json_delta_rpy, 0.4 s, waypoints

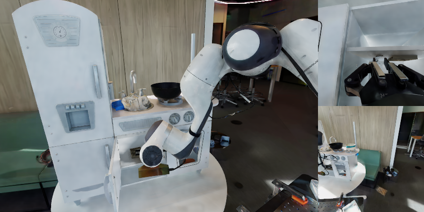R 691 239 18, 80 -31 -51, 36 93 0, 33. Camera -4 536 518, 84 -45 -31, -48 -88 -3

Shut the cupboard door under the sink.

{"arm": {"position": {"x": -124.2, "y": 44.8, "z": 77.3}, "rotation": {"roll": 0.1, "pitch": 0.8, "yaw": -0.1}, "grip": 0.36}}
